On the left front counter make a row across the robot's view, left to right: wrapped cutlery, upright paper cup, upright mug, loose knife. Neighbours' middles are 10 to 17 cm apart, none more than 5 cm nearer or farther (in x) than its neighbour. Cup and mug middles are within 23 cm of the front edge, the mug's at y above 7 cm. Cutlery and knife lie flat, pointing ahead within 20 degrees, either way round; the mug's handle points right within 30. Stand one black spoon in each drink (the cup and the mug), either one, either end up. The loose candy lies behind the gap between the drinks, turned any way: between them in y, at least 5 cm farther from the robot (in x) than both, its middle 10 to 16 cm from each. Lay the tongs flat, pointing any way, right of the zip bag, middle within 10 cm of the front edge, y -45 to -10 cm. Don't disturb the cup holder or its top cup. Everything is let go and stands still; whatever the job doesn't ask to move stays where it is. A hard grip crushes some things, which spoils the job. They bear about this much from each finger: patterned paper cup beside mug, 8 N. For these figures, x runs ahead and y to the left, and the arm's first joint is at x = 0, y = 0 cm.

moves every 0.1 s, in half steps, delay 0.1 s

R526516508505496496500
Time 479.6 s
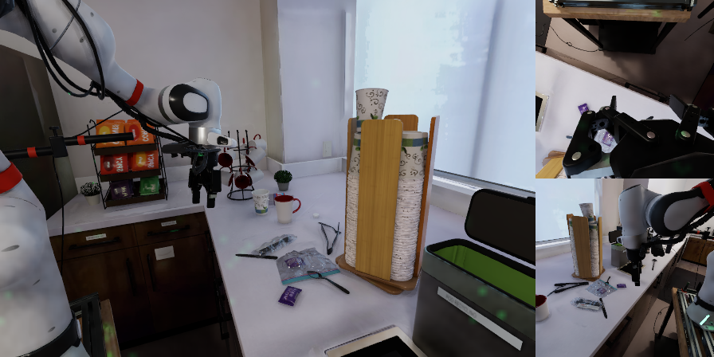C515 R455572428491597478435511575088e394463352

R553530513510490493500
R593556520519482488500
R626574520523478485500
R646590509525474483494
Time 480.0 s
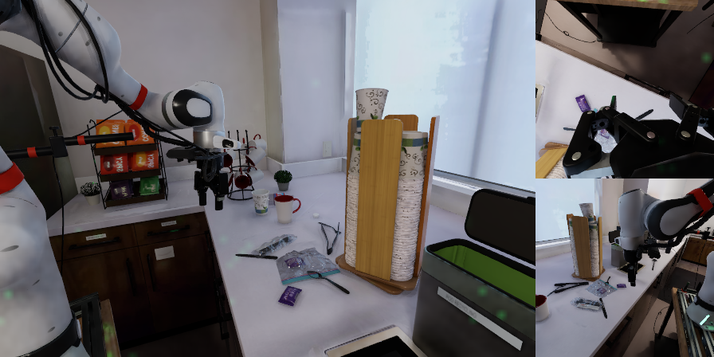C515 R464577431497599486431508572088e398464355

R654596501527472482494
R652600485528470484488
R647600471528470484493
R638598453529470483489
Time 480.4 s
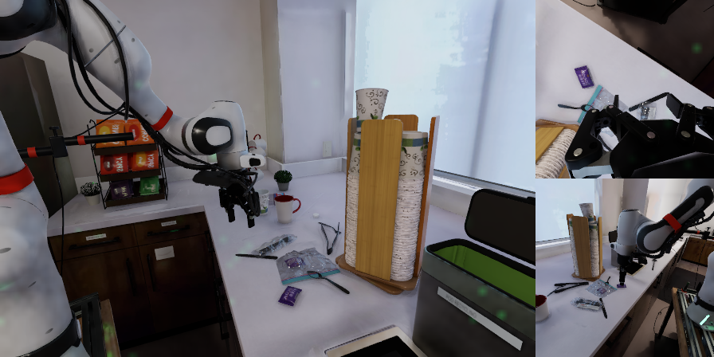C515 R487592430506600500422505562074e408465360

R630596443531472484495
R613588431530474487494
R582562442521482489500
R572554443520482490500
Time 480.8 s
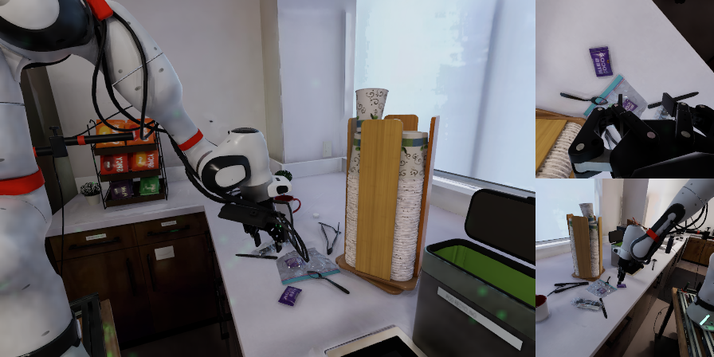C515 R504606420511598517415500553068e420468363

R556538458517484489500
R558544451519484488500
R565554443519484488500
R556564458516486491500
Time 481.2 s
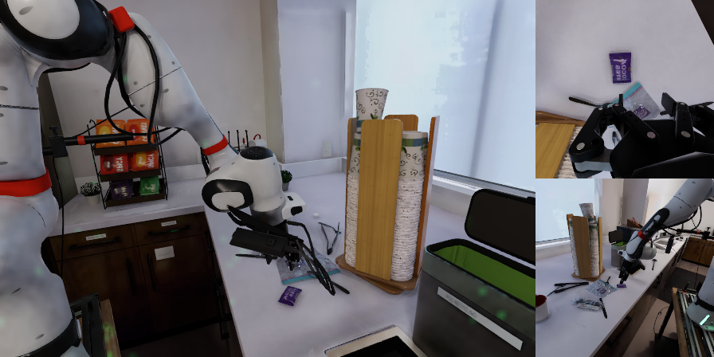C515 R510613411513595527412499547068e428471363

R545570476510490493500
R534550499505494494500
R525530513
R521510517
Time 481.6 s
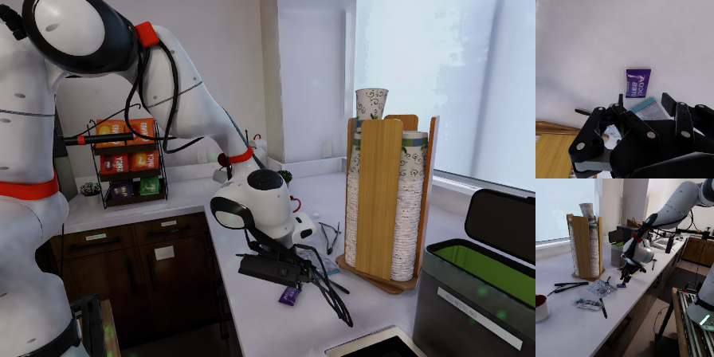C515 R513622407512594531410498543068e436475362

R520496513
R520492507
R520492503
R514496502
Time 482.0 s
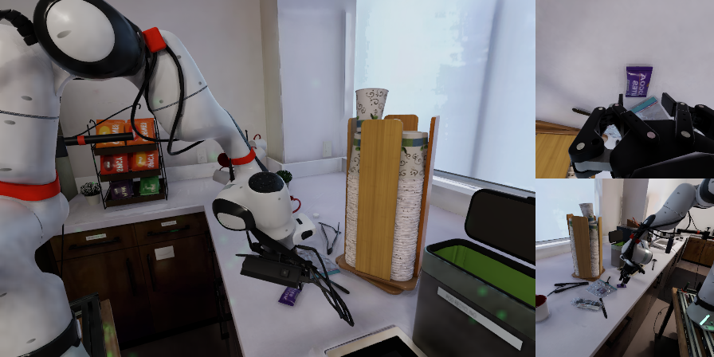C515 R514622408514594531410499543068e437476363

R508500501
R503502500
hold
hold
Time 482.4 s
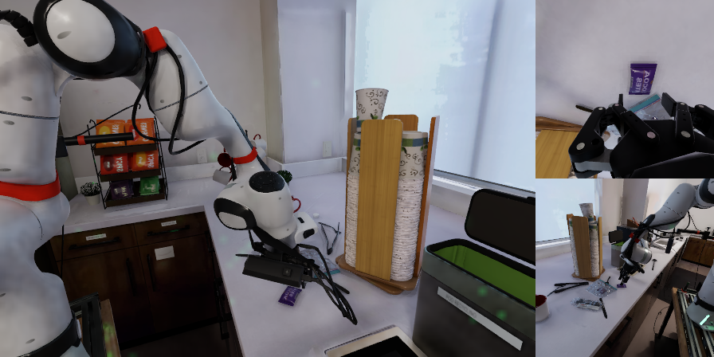C515 R516622408515594532410500543068e438476363

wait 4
R502506499
R502512499498502501500
R502514499
R502518499
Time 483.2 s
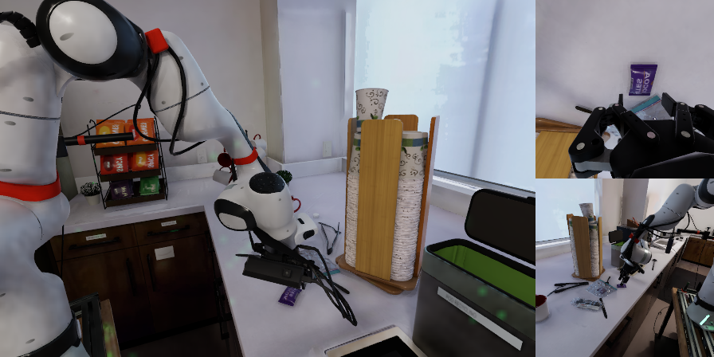C515 R516623408515594531410500543068e439477363

R502520499
R502518499500502500500
R502518499
R502518499501502502500
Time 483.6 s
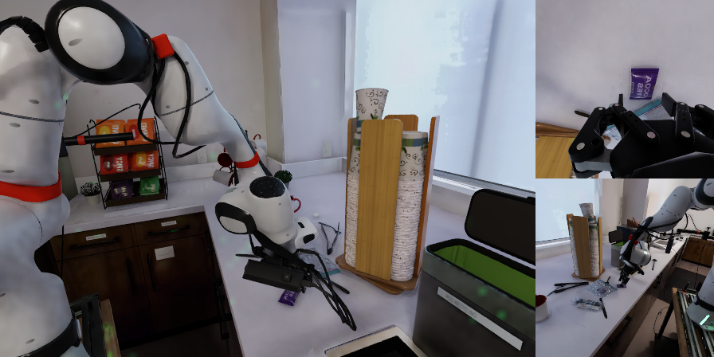C515 R515625408515594531410500544068e441478363

R503516498
R504518499
R503518500
R501516502
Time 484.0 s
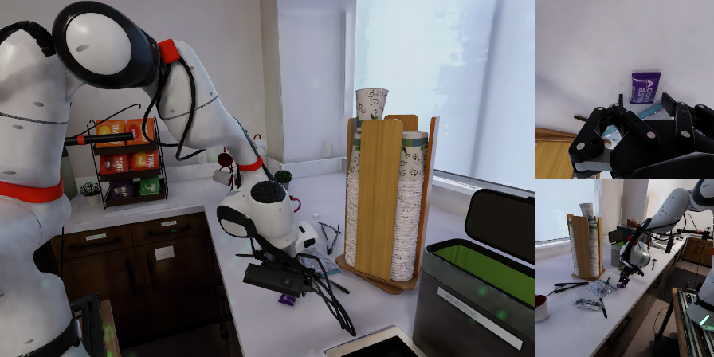C515 R516628407514594531410499545068e443479363

R501514502
R501512502
R503510500
R503510500
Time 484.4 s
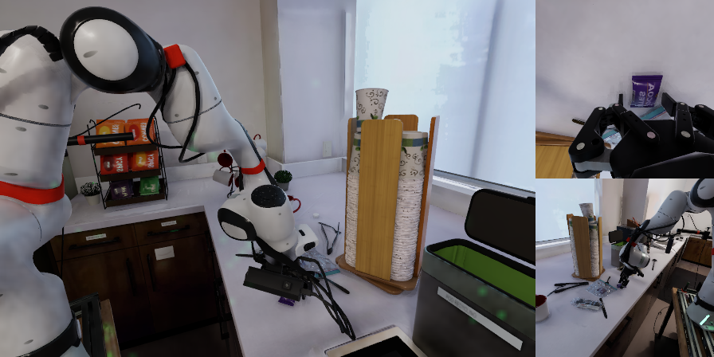C515 R516630407514594531410499545068e445481363

R503512500
R503512500
R502512499
R500516500
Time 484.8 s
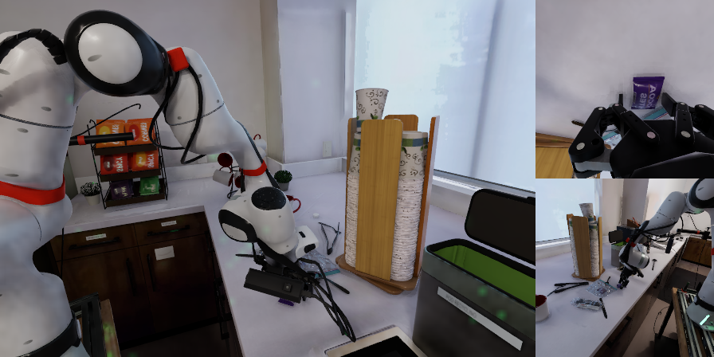C515 R516630408515594531410499545068e446481363

R499518498
R500500500
R500500500500500500500
hold
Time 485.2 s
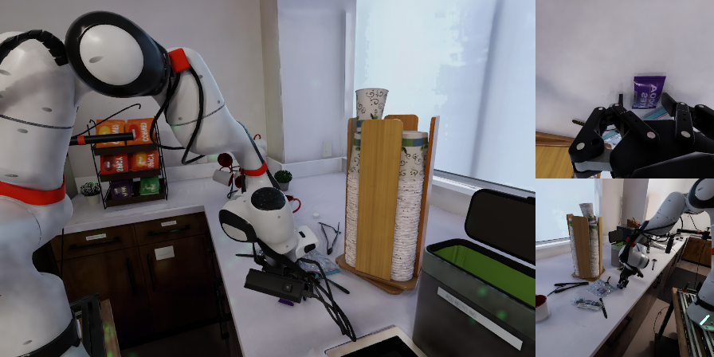C515 R516630408515594531410500545068e446482362

hold
R500500500500500500460
R500500500500500500460
R497500500500500500460
R490498497500500503460e493496500
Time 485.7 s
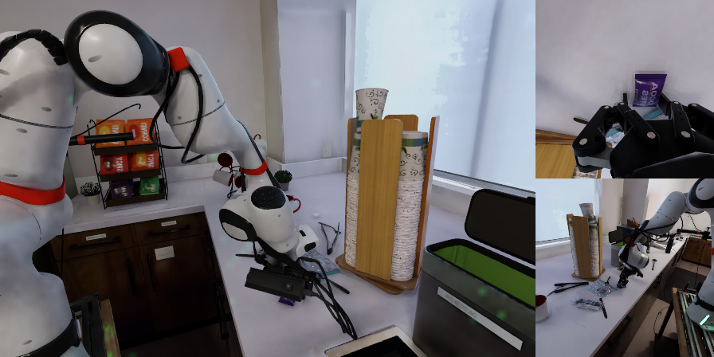C515 R517629408516594532411500545045e446481362

R491500494500500503460
R500500500500500500500
hold
hold
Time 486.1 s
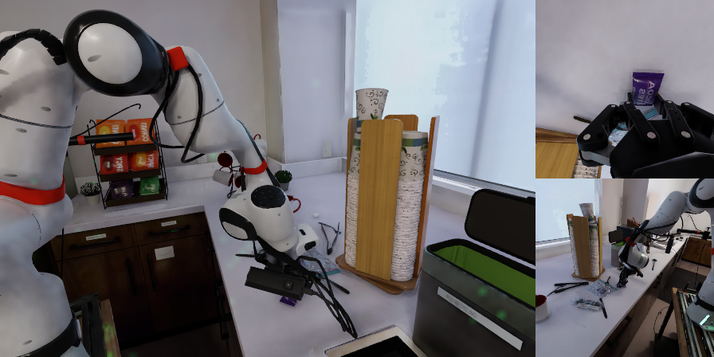C515 R517629408516593532410500545040e445481362

R500500500500500500514
R500470500500500500460
R501440502500500500460
R497404522500504500460
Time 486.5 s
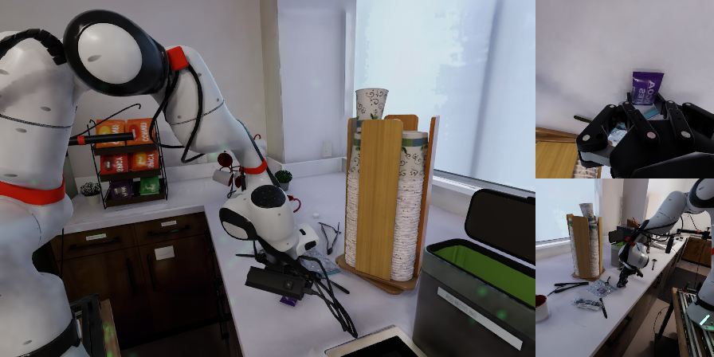C515 R518628408517593532411501545040e443480363

R487374543500508503460
R473362576500514503460
R457364598499518506461
R447400621499522506490
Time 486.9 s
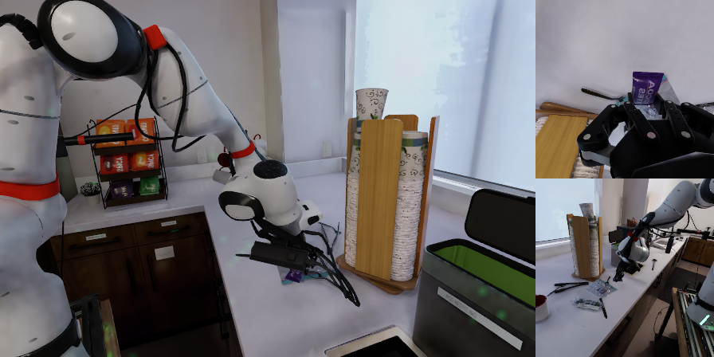C515 R521611420520593532413502549039e434475365

R445436632498524507490
R449480637498524507490
R462508642498524507490
R479524647498526504490
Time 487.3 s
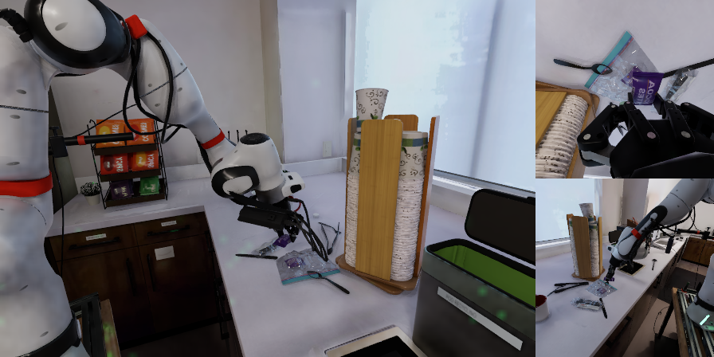C515 R513602442521593530418500558039e427473372

R491534653497526502490
R497538658496526501490
R500538661496524501490
R498538662496524501490
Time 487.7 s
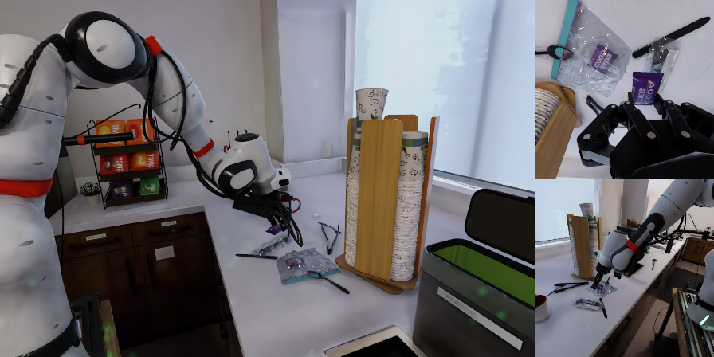C515 R509606467523593528425499567039e427480385

R500536661496524501490
R501534660494524502490
R503534662493524500490
R505536662492524499490
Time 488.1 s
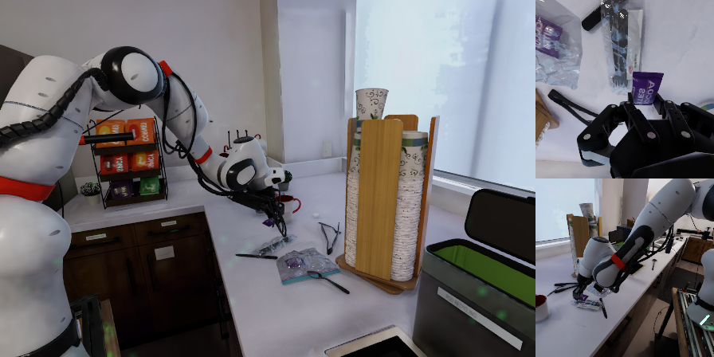C515 R506610491524593526433496574039e426491400

R505540662493524498490e498624600
R507544648493522498490e502628589
R511548633492522496490
R518558592492516496490
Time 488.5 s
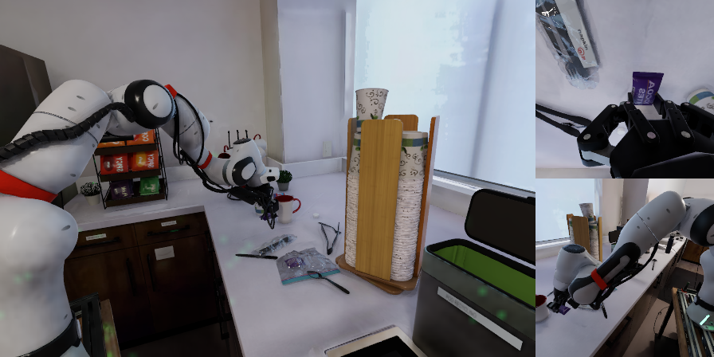C515 R503616514525594524440496580039e425505412

R520564563492512493490
R520556533494508495490
R521544514494508495490
R516526505494506495490
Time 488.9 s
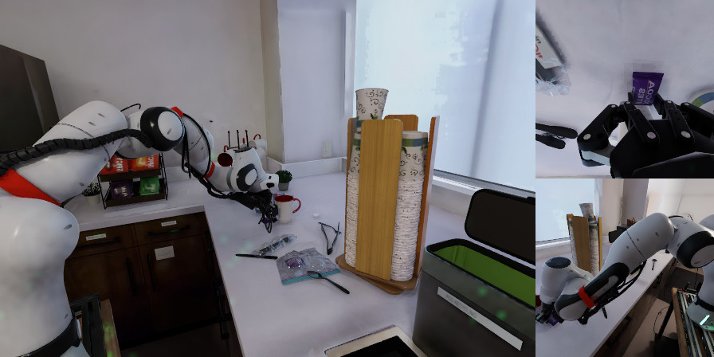C515 R503626522526594522443496582039e426517418

R514512502494506495490
R511502501495504496490
R510496500495504496490
R509494498495504496517
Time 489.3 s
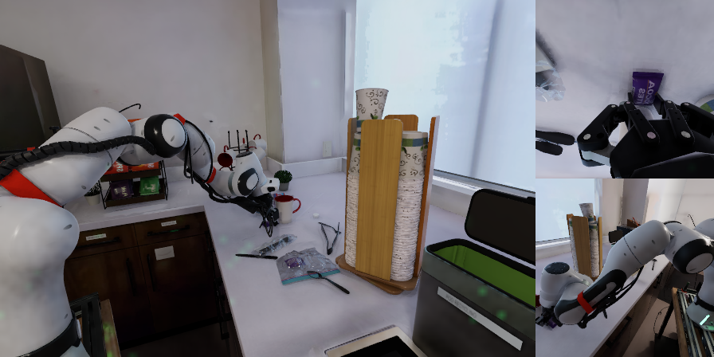C515 R504629522527594522443497582039e427521419

R509494496493504498517
R508494494493504498517
R508494494493506498511
R508494494495504496500
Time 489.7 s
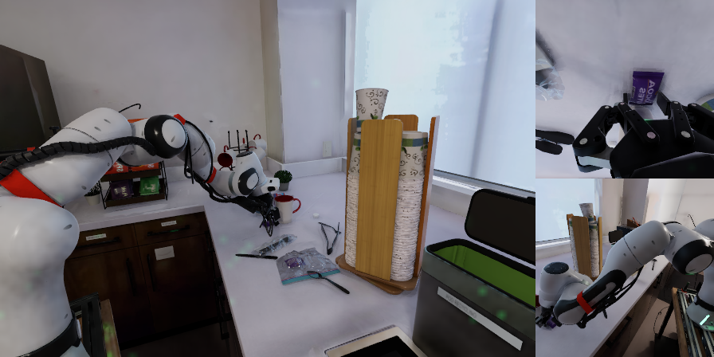C515 R505628522527594521444498583057e427521419

R505496496
hold
hold
hold
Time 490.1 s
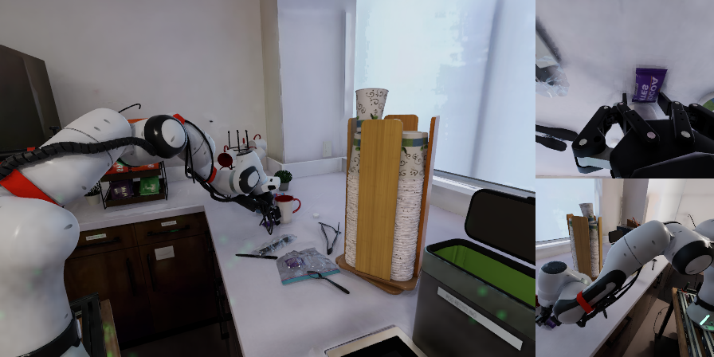C515 R506628522529594519445500583057e427521419

hold
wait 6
R497474500
R499448498
R497434467500496503500
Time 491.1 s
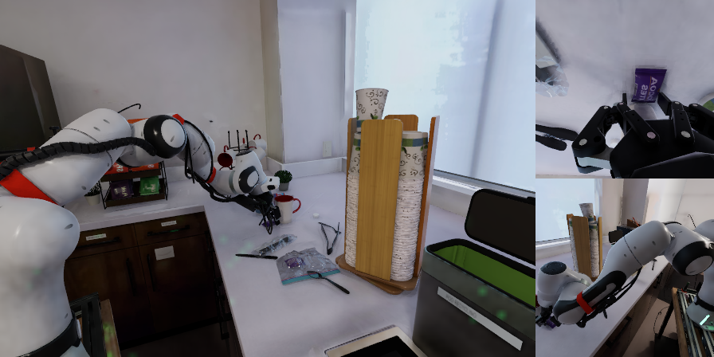C515 R506627522529594520445500583057e426520419

R492426433498494504500
R487444384495488506508
R481464346493484508508
R475478325496480508523
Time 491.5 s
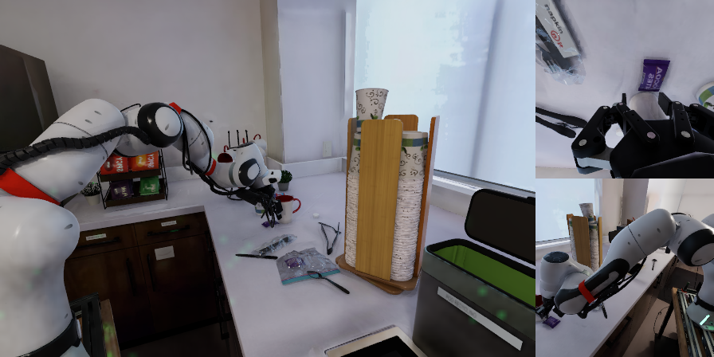C515 R509619513529594518443501582065e426511415

R466484320497478510516
R457484322500478510521
R452480325500478510512
R451486346502478509507
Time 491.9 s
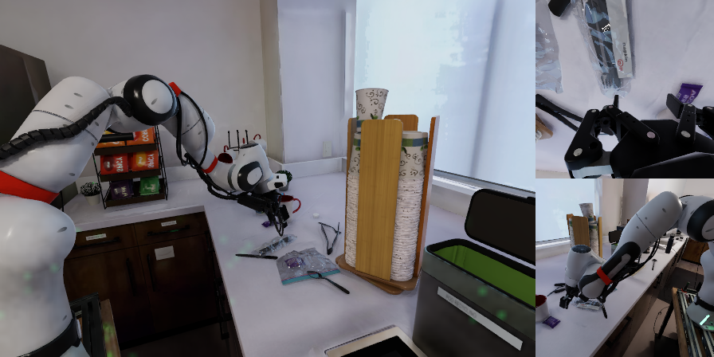C515 R510619489524596517437502577086e428497405

R452492365502480506500
R456510410504486505500
R460526448505490504500
R465522477507492502500
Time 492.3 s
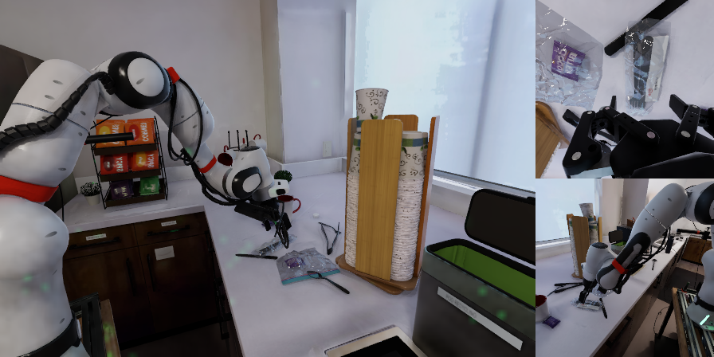C515 R507621473520597516432502574088e430489397

R471512492506494501500
R480502497507496500500
R487496500507496500500
R489496499507496500500
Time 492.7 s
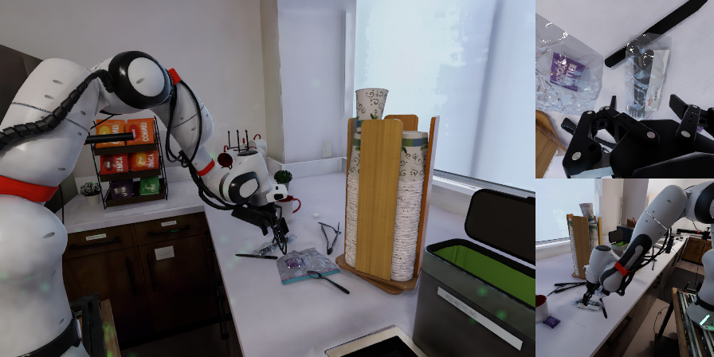C515 R505623472520597517432501573088e430489397

R488496497506496501500
R489496496
R491494494
R493492498
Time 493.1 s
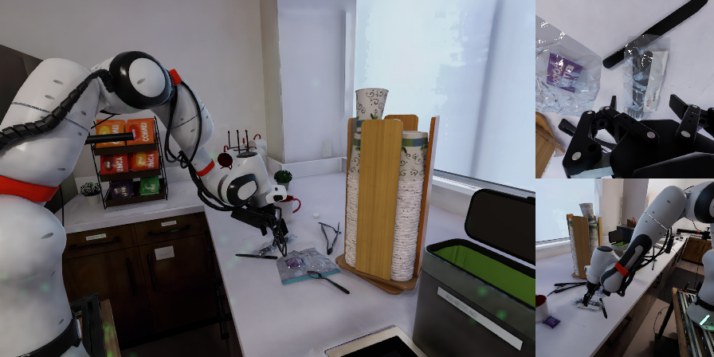C515 R504623472519596519430500572088e430489396

R496492498
R497494500
hold
hold
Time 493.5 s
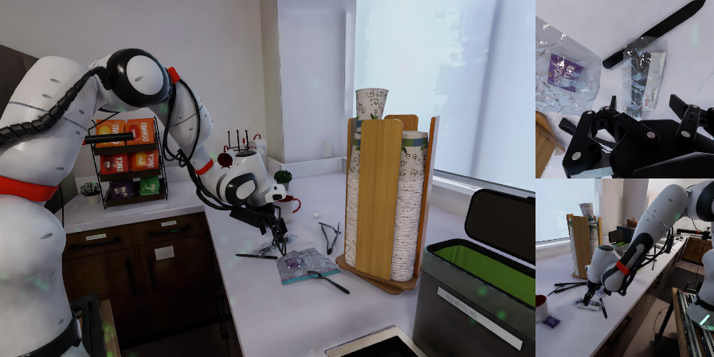C515 R504622472519596520430499572088e430488395

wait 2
R501508502
R501514502
R501518502
R504522502
R505526504
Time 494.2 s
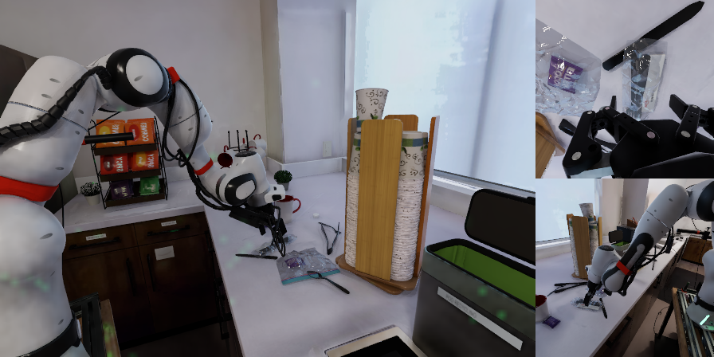C515 R503623472519596520430499572088e430488395

R508526507
R509528508
R510530510
R511528511
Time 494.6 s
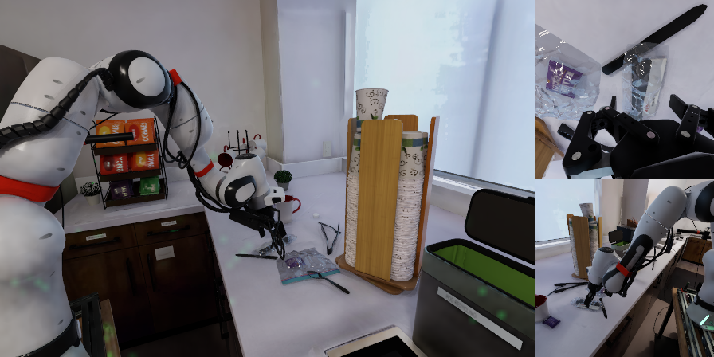C515 R502625471518596519430499572088e431489396

R513528513
R513528513
R514526515
R515528516
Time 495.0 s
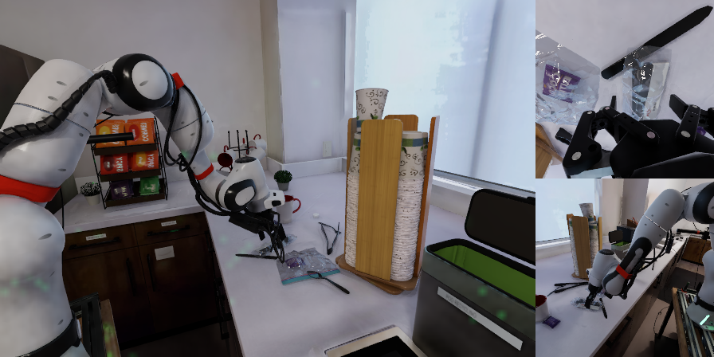C515 R502628471518596519430499572088e431490397

R517528515
R518526517
R518524517
R516524518
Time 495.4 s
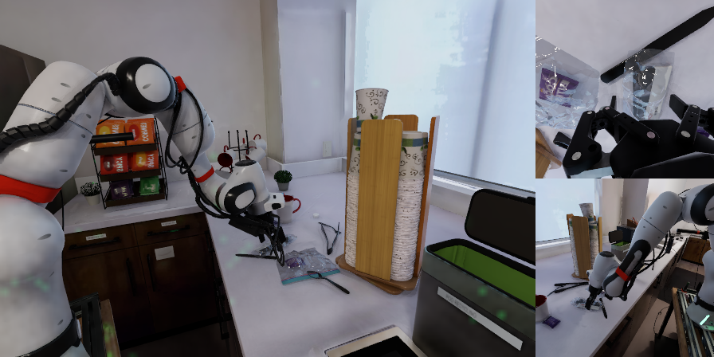C515 R502630470518597519430499572088e432491398

R516524518
R516524518
R515524516
R515524516
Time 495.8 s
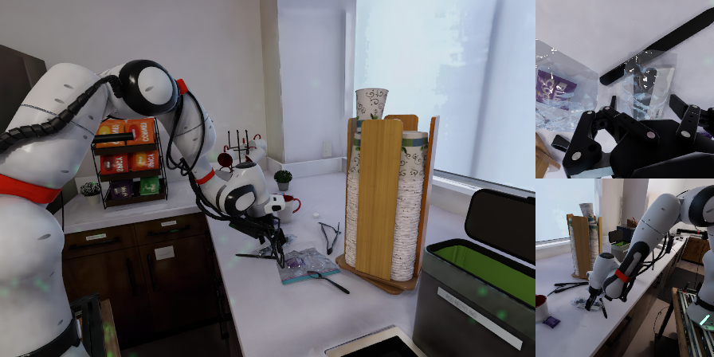C515 R502632471518597519430499572088e433493398

R515522516
R516522518
R515526516
R515528516
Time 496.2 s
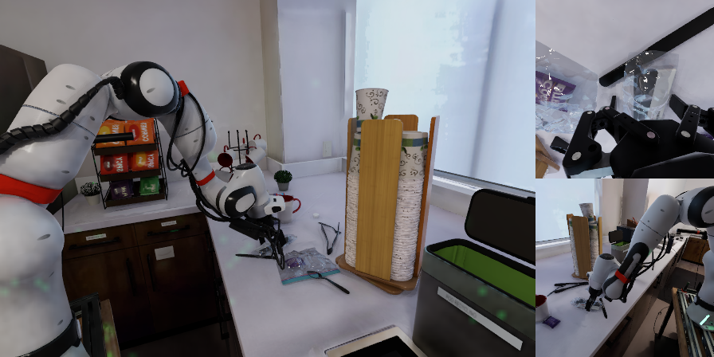C515 R502632471518596519430499572088e433493399

R514532515
R514536515
R513538513
R500500500
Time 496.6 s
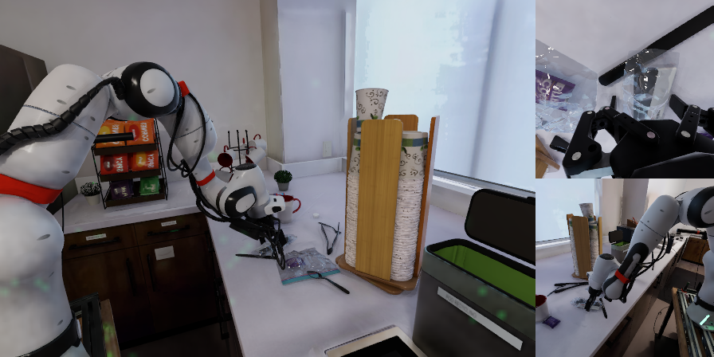C515 R503632471519596520430499572088e433493399

hold
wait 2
R500500500500500500460
R500500500500500500460
R499502498500500500460
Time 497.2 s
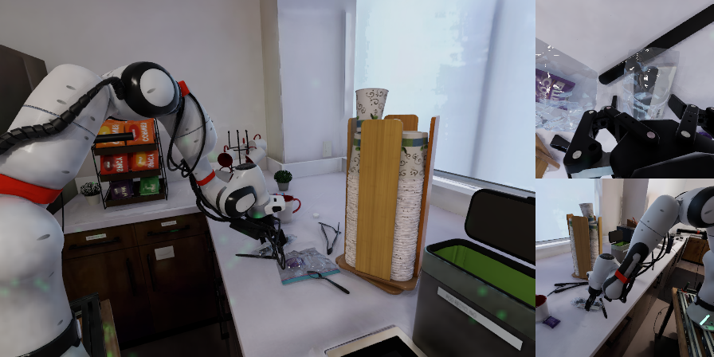C515 R503631472519596520430499572075e433493399

R495508496498500501460
R495510496498500501460
R495510496498500501460
R495510496498500501460
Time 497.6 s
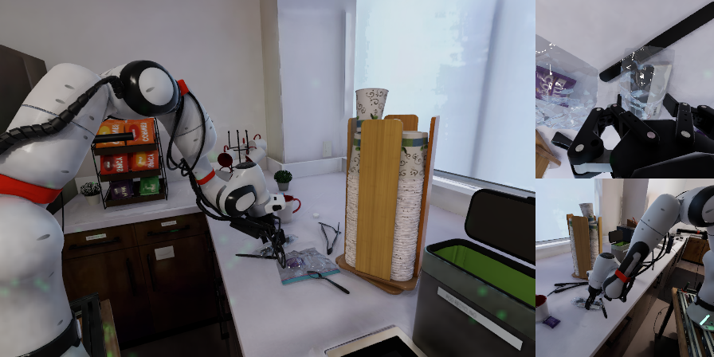C515 R503631471519596520430499572072e433492398

R495510496
R495510496
R495510496
R495510496
R495510496
R495510496
R495510496
R495510496
R495510496
R495510496
R495510496
R495510496
R496482498
R494454499
R468444527
R443438557498504501490
R414452586498506501490
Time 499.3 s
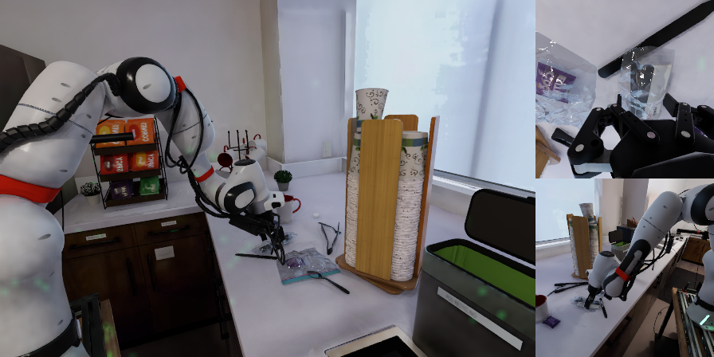C515 R500626474519596521430498571072e429491398

R396470605496510501490
R392484613496510501490
R399490615496510498490
R407494616496512495490
